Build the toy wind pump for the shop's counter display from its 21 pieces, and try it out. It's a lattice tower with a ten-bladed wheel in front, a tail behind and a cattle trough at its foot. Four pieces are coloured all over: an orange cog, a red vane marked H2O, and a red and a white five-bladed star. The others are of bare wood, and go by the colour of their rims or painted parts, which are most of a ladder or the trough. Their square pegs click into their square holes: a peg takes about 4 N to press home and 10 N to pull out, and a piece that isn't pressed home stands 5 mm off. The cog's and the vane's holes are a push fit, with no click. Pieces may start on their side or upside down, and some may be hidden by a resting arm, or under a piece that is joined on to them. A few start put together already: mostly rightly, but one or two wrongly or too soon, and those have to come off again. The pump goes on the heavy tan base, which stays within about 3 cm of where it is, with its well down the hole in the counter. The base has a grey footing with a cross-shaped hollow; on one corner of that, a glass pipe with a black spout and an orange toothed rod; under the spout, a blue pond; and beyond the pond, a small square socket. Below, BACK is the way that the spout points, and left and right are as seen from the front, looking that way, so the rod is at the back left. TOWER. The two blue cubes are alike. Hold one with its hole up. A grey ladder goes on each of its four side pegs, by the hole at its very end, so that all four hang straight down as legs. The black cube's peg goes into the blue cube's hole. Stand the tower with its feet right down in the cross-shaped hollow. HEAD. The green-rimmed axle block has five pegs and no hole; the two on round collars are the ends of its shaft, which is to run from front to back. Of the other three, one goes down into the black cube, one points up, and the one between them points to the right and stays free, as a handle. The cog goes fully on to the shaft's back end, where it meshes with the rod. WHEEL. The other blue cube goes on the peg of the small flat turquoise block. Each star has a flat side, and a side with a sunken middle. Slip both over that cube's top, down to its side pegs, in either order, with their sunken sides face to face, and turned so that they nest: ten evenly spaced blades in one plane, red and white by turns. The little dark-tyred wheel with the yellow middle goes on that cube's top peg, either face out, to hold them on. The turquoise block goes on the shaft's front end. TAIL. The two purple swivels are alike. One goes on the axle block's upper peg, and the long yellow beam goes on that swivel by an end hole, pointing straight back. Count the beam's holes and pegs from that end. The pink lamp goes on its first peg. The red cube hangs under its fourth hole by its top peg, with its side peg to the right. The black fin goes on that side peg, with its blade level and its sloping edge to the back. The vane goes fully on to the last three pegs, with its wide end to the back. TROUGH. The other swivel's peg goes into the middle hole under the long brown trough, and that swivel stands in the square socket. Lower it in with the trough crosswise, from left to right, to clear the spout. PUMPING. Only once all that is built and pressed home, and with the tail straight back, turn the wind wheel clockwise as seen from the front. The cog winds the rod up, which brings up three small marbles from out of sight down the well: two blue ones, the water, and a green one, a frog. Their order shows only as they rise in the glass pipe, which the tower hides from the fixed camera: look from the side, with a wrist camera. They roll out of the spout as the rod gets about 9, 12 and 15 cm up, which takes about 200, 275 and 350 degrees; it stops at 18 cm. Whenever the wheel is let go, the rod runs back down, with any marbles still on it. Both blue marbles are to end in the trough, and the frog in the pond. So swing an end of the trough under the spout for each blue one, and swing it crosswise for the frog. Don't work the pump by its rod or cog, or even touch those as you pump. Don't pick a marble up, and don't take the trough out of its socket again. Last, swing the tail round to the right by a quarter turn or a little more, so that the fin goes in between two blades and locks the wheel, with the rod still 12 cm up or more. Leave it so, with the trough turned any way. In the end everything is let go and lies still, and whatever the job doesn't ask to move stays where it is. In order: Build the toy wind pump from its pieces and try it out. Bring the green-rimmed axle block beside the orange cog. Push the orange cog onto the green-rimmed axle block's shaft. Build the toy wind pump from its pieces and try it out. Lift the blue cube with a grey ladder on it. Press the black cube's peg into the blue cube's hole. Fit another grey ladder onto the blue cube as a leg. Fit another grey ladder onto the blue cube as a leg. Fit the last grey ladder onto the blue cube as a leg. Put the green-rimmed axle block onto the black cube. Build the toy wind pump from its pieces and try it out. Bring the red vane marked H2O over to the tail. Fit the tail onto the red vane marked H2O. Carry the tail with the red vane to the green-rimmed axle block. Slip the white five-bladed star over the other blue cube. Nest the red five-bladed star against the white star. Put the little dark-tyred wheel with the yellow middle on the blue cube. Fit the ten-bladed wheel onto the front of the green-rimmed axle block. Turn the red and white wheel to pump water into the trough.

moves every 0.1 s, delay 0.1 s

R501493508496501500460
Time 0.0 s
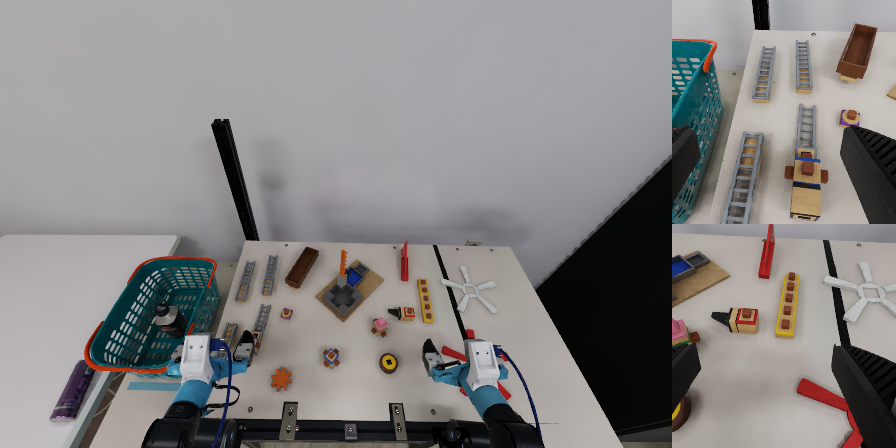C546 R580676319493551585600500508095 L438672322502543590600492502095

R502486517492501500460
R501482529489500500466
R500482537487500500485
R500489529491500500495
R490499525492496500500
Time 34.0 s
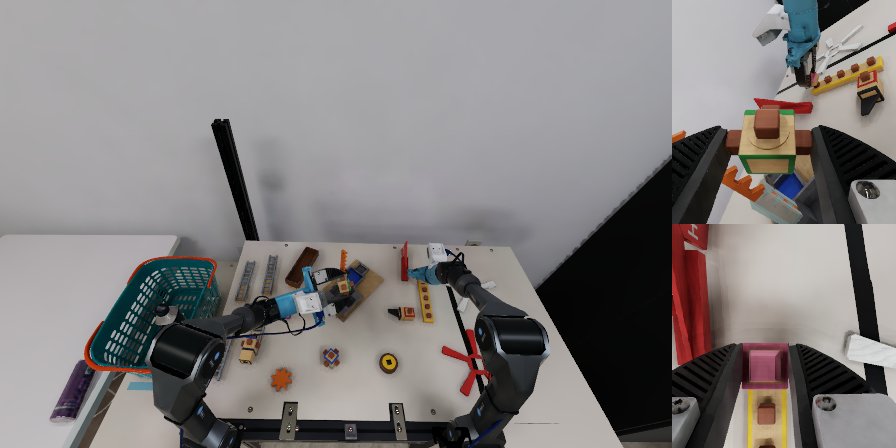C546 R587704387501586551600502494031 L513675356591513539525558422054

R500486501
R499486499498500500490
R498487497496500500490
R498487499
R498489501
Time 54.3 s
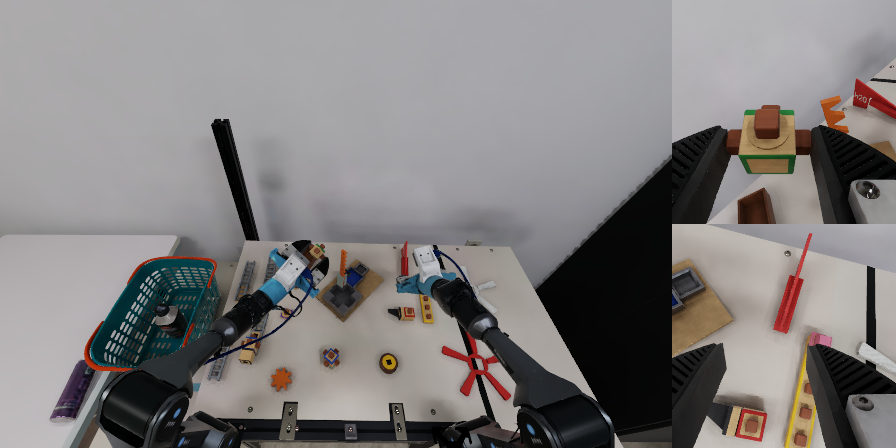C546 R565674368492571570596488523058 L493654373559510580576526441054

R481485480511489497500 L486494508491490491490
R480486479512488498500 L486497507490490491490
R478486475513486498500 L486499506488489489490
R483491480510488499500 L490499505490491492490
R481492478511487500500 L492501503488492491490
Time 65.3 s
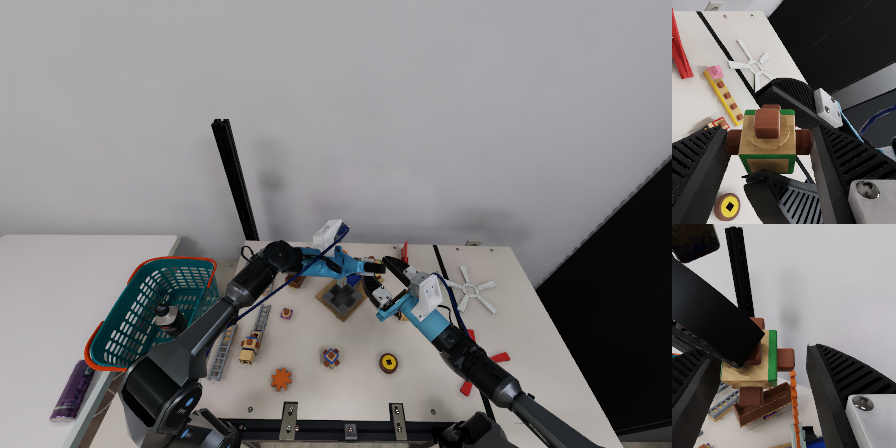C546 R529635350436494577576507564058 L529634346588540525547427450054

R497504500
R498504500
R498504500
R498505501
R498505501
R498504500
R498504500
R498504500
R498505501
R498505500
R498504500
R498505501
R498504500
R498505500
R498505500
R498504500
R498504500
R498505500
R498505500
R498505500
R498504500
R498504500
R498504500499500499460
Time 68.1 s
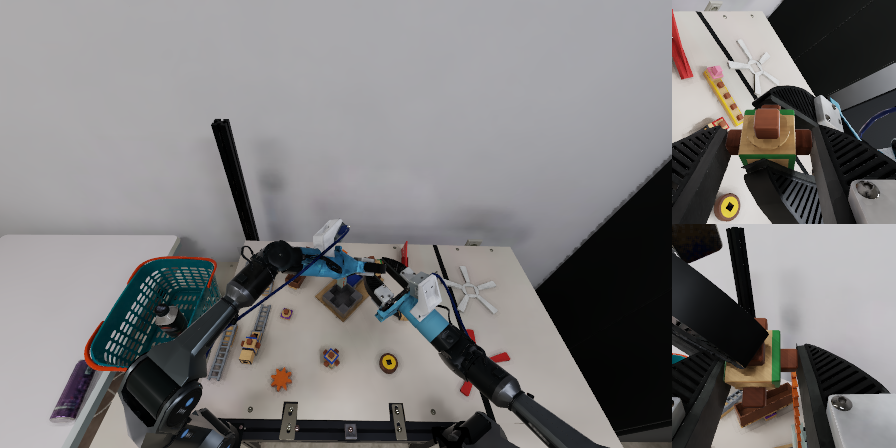C546 R529635349436494576576507564043 L529634346588539525547427450054

R499505501
R498505500
R498505500
R499505501
R499505501
R499505501
R499505501
R499505501
R498505500
R498505501
R498505501
R499505501
R499505501
R499505501
R499505501
R498505501
R498505500
R498505500
R499505501
R499505501
R499505501
R499505501
R499505501
R499505501
R498505500
R498505500 L500500500500500500518
R498505501 L500500500500500500518
R499505501 L500500500500500500514
R499505501
R499505501
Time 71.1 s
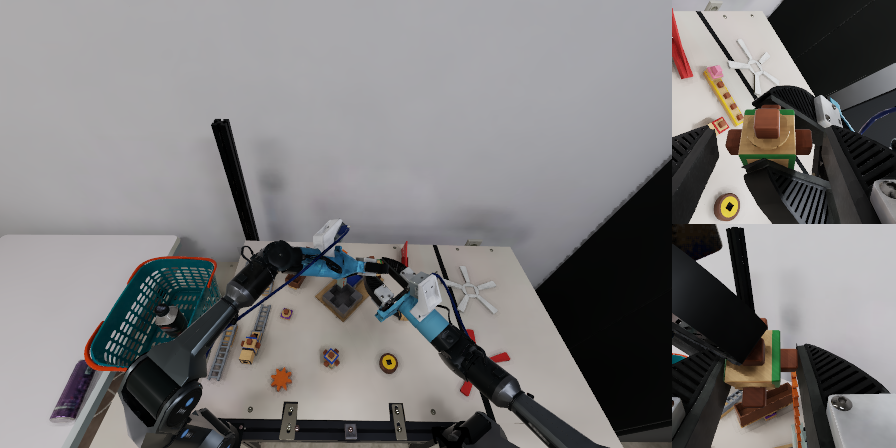C546 R529635349436494576576507564043 L529634346588539525547427450070

R499505501
R499505501
R499505501 L493496498
R499505501 L485493496
R498505501 L476488492501500501507
R498505500 L470485490501498501507
R498505500 L465490486502495505500
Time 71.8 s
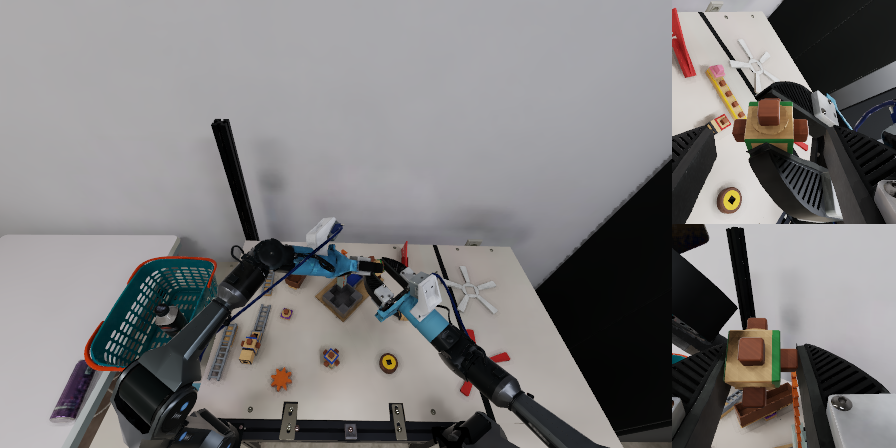C546 R529635349436494576576507564043 L523630344588539526547427450076

R499505501 L461497483503491508500
R499505501 L468502486502491508500
R499505501 L471511483500492509500
R499505501 L473519479498492510500
R499505501 L472525475497492511500
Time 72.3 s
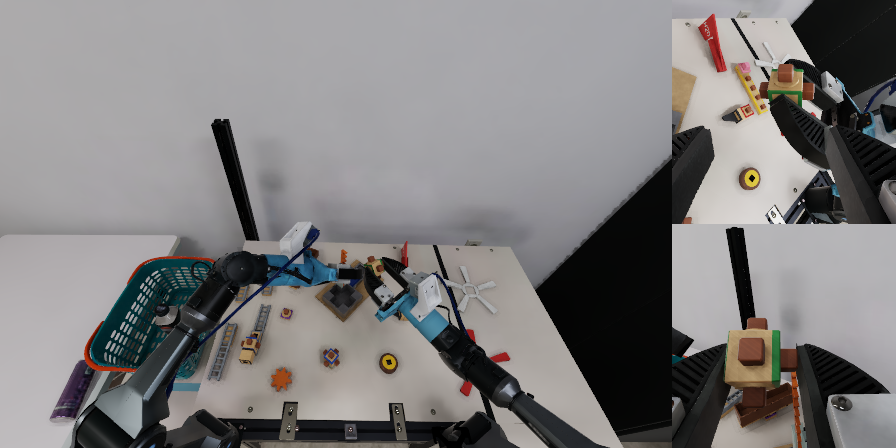C546 R529635349436494577576507564043 L510630338580547537560434454076

R498505500 L476530474495494511500
R498505500 L479533474494495510500
R498505500 L481535475493496510500
R499505501 L487526483495497507500
R499505501 L487526484495497507500
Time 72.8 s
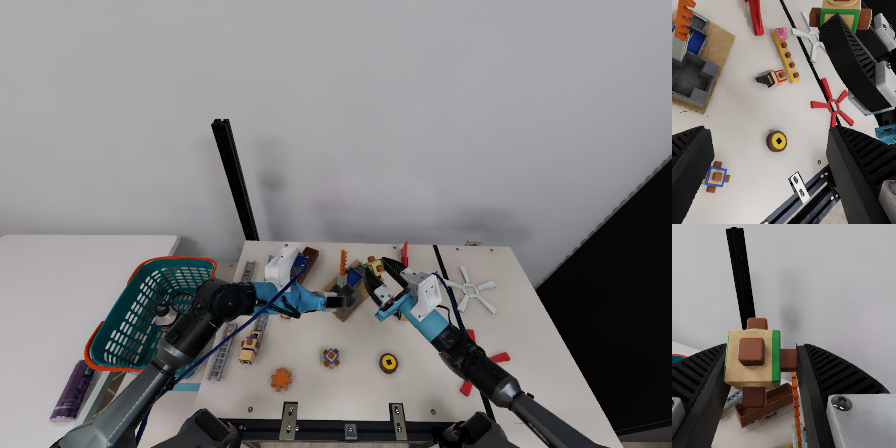C546 R529635350436494577576507564043 L501641327570560538571440463076

R499505501 L487530482495497508500
R499505501 L484536479493497509500
R498505500 L488527485495498507500
R498505500 L487528486495498508500
R498505501 L486531485495498509500
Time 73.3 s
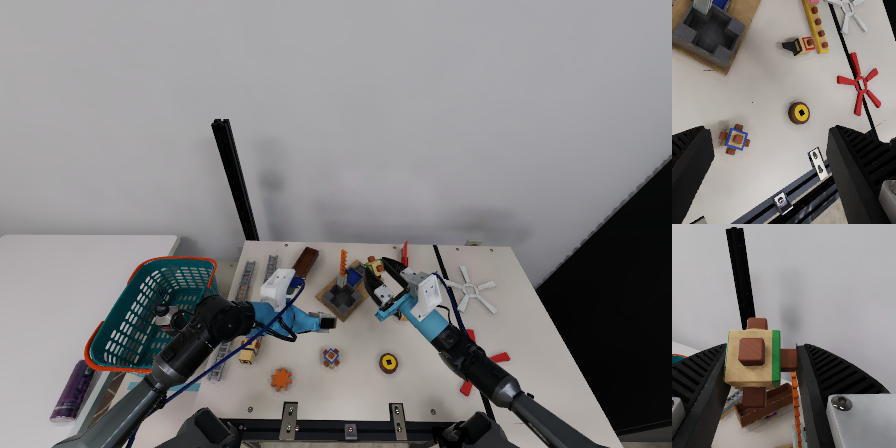C546 R529635350436494577576507564043 L496652321562570535578445470076

R499505501 L484537483493497510500
R499505501 L487529487495498508500
R499505501 L486529488496498509500
R498505500 L485532487496498510500
R498505500 L482537485495497511500
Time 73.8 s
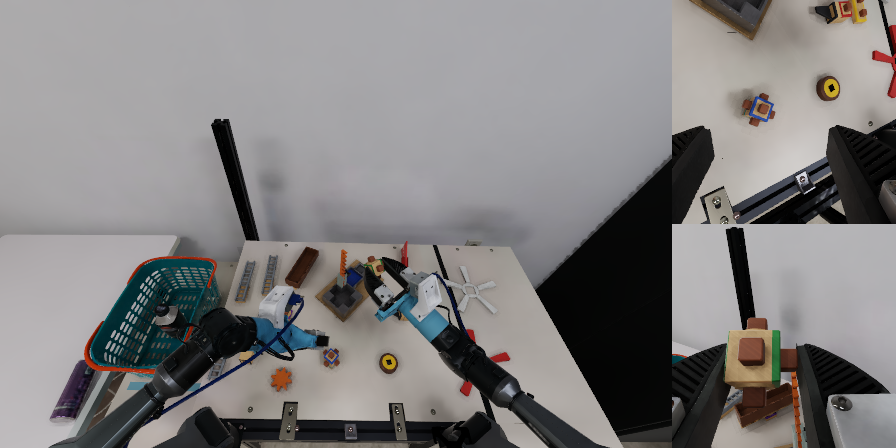C546 R529635350436494577576507564043 L491665315552580531585454476076

R498505500 L486529489496498509500
R499505501 L484529491497498510500
R499505501 L482531490497498511500
R499505501 L479537488496497513500
R498505500 L483528492497498510500
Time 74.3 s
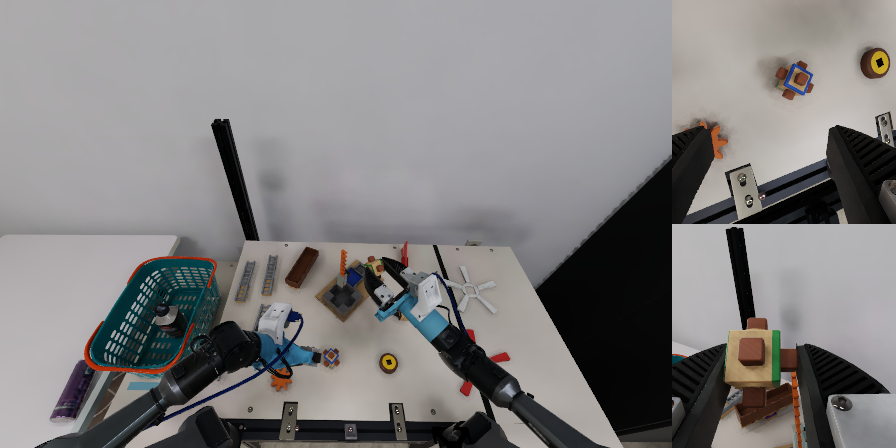C546 R529635350436494577576507564043 L484678310539588527592465482076

R498505500 L482529493498498511500
R498505501 L481531494499499512500
R499505501 L480533494499498513500
R499505501 L482529496500499512500
R499505501 L486524498501499510500
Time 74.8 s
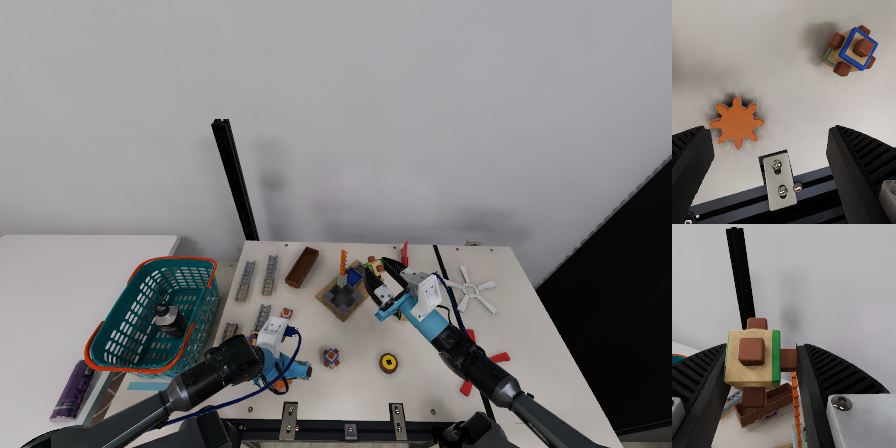C546 R529635350436494577576507564043 L476690306524593526597479486076

R498505500 L489519500502500508500
R498505500 L491517501502500507500
R498505501 L493515502501501506500
R499505501 L494513502501501506500
R499505501 L495512502501501505500
